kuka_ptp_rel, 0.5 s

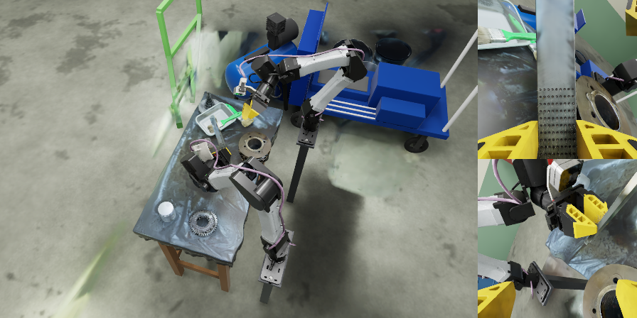R joints 23 61 48 -21 -43 31, 232 -85 245, 28 87 -41, 43 -49 -76, 73. L joints -22 104 54 7 69 -2, 299 23 132, -10 -96 -25, -74 -9 66, 25. Camera 9 727 1187, 17 -54 -82, -95 -30 0

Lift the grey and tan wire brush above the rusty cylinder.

R: PTP_REL {A1 -3.60, A2 6.35, A3 -9.44, A4 36.44, A5 -7.51, A6 20.51}
R: GRIP(73.8)
L: PTP_REL {A1 -6.90, A2 -7.67, A3 -16.96, A4 48.25, A5 -18.78, A6 -44.62}
L: GRIP(0.0)
